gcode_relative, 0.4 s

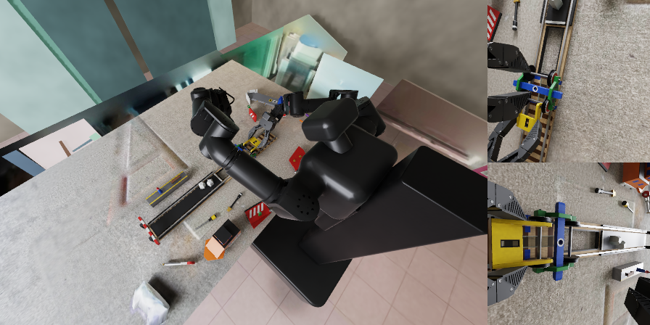R 425 -65 66, 8 69 -72, 100 -1 10, 71. L 487 58 207, -24 -6 -97, 21 -98 1, 32. Camera -38 468 996, 38 -36 -85, -70 -71 -1

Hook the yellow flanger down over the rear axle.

T1 G91 G1 X-1.3 Y0.2 Z-4.1 A0.0 B0.6 C-0.4 S30.1
